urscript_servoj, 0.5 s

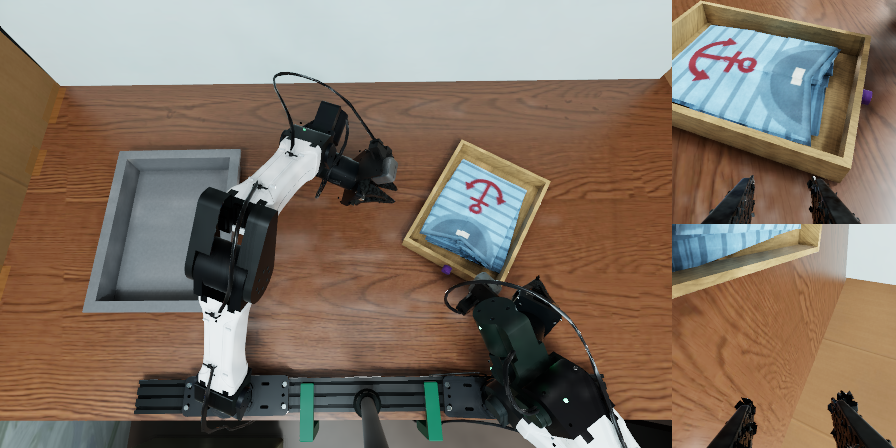R joints 34 24 18 -49 54 -48, 181 -293 141, 71 -50 -49, 47 -18 86, 30. L joints -22 129 97 -44 62 73, 380 -56 121, -20 -87 -46, -98 22 1, 22. Camera 64 35 799, 35 3 -94, 1 -100 -3
servoj([0.5943, 0.4221, 0.3175, -0.8557, 0.9395, -0.8372]) # right
rq_move(169) # right
servoj([-0.3791, 2.2487, 1.6978, -0.7752, 1.0792, 1.2774]) # left
rq_move(191) # left

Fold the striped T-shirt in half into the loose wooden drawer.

servoj([0.5984, 0.4284, 0.3541, -0.8758, 0.9451, -0.8439]) # right
rq_move(167) # right
rq_move(190) # left
